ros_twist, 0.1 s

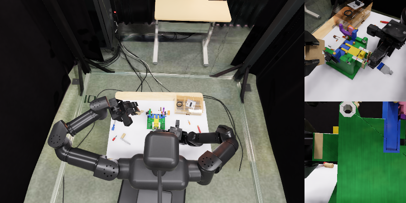R 305 4 73, 18 98 0, 1 0 -100, 35. L 390 148 255, 20 -56 -81, -40 70 -59, 23. Camera -88 36 1337, 46 1 -89, 3 -100 1

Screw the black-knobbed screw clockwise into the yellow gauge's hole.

right_twist: {linear: {x: -0.007, y: 0.016, z: -0.019}, angular: {x: -0.64, y: -0.02, z: -0.09}}
right_gripper: {position: 0.036}
left_twist: {linear: {x: 0.000, y: 0.000, z: 0.000}, angular: {x: 0.00, y: 0.00, z: 0.00}}
left_gripper: {position: 0.000}
